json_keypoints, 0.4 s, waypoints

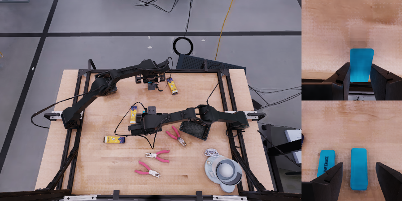R 50 12 45, 64 -1 -76, 1 -100 3, 37. L 291 30 33, 34 5 -94, -10 99 2, 23. Camera -303 11 1034, 41 1 -91, 1 -100 -1
{"right": {"points": [-27.7, 14.1, 136.6, 49.4, 41.0, 44.2, 49.9, -16.2, 45.7]}, "left": {"points": [250.9, 23.1, 145.6, 289.2, 50.8, 33.2, 293.6, 8.5, 32.4]}}

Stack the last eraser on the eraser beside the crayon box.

{"right": {"points": [-126.1, 3.6, 161.2, -71.0, 60.5, 66.5, -46.1, 8.2, 67.2]}, "left": {"points": [172.6, 32.9, 189.6, 211.1, 50.9, 77.0, 213.1, 31.0, 76.3]}}
